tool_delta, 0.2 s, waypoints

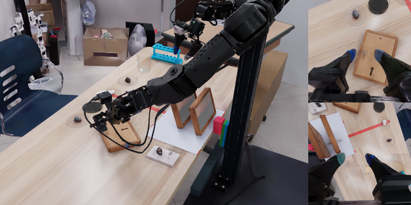R 116 592 1231, -45 84 -32, -64 -5 77, 55. L -163 733 950, -41 76 51, 79 1 62, 51. Camera 794, 1 56 83, 100 -2 0

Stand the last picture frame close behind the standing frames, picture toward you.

R500500500500500500501 L496500504499499501493
